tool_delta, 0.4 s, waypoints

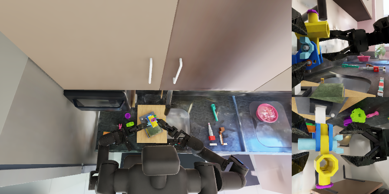R 102 1179 295, -76 14 63, -7 -99 14, 34. L 23 1182 266, 92 -1 40, 0 100 4, 56. Camera 1347, 1 92 39, 100 -1 0

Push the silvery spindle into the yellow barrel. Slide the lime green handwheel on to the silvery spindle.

R490498461500500500501 L503503461500485507501
